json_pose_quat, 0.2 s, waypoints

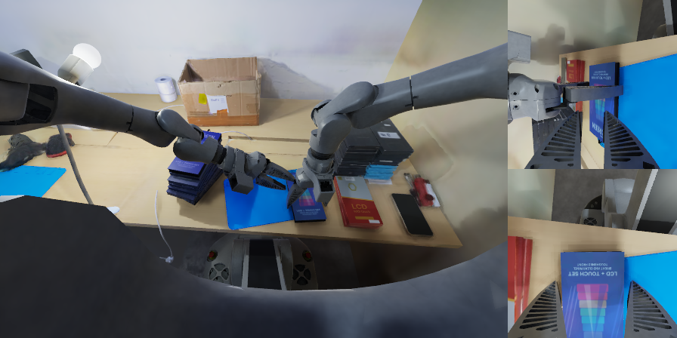R 159 -153 20, 0 -2 -100, -5 100 -2, 119. L 197 -80 91, 5 -84 -55, -3 55 -84, 40. Base. Head 0 47. Camera -234 26 623, 68 0 -73, 1 -100 0
{"right": {"position": [0.159, -0.153, 0.020], "rotation": [0.001, 0.026, -1.000, 0.011], "gripper": 0.119}, "left": {"position": [0.197, -0.080, 0.091], "rotation": [0.014, -0.023, 0.879, -0.476], "gripper": 0.040}, "base": [0.000, 0.000, 0.000], "head": [0.000, 0.819]}

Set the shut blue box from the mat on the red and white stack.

{"right": {"position": [0.159, -0.153, 0.018], "gripper": 0.120}, "left": {"position": [0.198, -0.080, 0.090], "rotation": [0.015, -0.023, 0.879, -0.476], "gripper": 0.041}, "head": [0.000, 0.817]}
